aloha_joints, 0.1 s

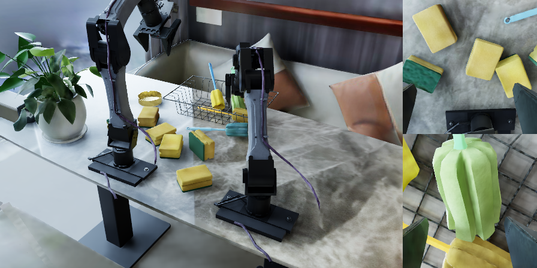R joints 29 135 114 -36 -3 3, 487 52 58, 46 32 -83, 48 -88 -7, 68. L joints 10 86 110 -88 6 10, 274 266 306, 45 -3 -89, -3 -100 2, 87. Camera -791 -494 757, 75 42 -52, 48 -87 0
[0.180, 1.499, 1.927, -1.539, 0.110, 0.170, 1.00, 0.509, 2.356, 1.998, -0.623, -0.053, 0.046, 0.78]

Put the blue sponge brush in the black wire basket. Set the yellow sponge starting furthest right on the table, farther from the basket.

[0.180, 1.499, 1.927, -1.539, 0.110, 0.170, 1.00, 0.509, 2.235, 2.046, -0.714, -0.019, 0.078, 0.78]
